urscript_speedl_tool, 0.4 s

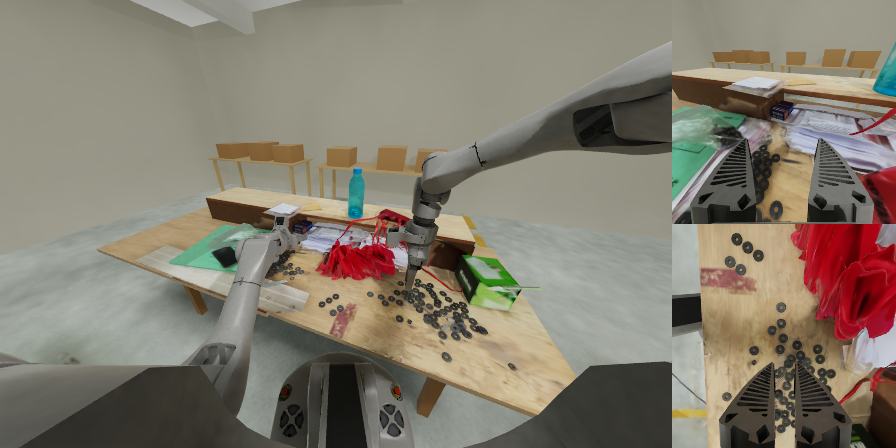R 253 488 490, 1 100 1, 33 -1 94, 35. L -203 462 752, 0 45 89, 100 0 0, 119. Base. Camera 585, 0 46 89, 100 0 0

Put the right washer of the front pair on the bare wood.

speedl(in_tool([0.016, -0.013, 0.095, 0.00, 0.00, 0.00]), a=5) # right
rq_move(181) # right
speedl(in_tool([0.000, 0.000, 0.000, 0.00, 0.00, 0.00]), a=5) # left
rq_move(3) # left
set_base([0.000, 0.000, 0.000])
